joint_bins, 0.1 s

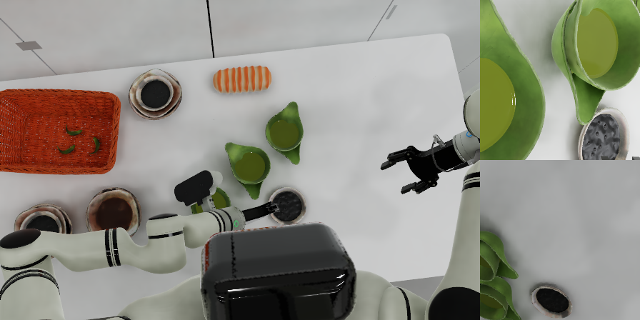R joints 70 77 -100 58 -107 -99 -213, 219 -319 177, -16 60 -79, -75 -59 -30, 59. L joints -29 -105 -21 -105 -22 44 74, 187 -62 73, 16 -60 -79, 21 -76 62, 21. Camera 98 12 1032, 21 -2 -98, -10 -99 0

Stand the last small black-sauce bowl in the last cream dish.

128 128 128 128 128 128 128 255 130 126 130 136 130 122 129 94
